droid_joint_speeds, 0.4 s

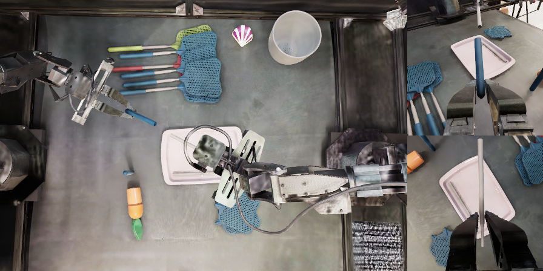R joints 6 -4 23 -17 51 42, 13 -68 163, 19 37 -91, 89 -46 1, 7. L joints 56 8 50 -85 68 146, 125 138 112, -43 -84 -33, -89 46 0, 11. Camera 0 -9 854, 10 -4 -99, 1 -100 4

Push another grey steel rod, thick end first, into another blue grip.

[0.00, 0.00, 0.00, 0.00, 0.00, 0.00, 1.00, -0.07, 0.06, -0.05, -0.06, 0.05, 0.01, 1.00]
